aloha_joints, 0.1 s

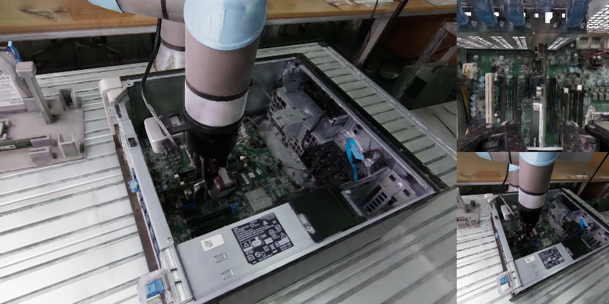R joints 59 -85 122 -128 -89 -121, 458 -111 88, 0 1 -100, -100 -2 0, 40. Camera 701 -243 490, -55 37 -75, 42 90 14
[1.036, -1.481, 2.134, -2.229, -1.559, -2.118, 0.44]

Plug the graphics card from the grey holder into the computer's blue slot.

[1.050, -1.591, 2.030, -2.019, -1.559, -2.104, 0.44]
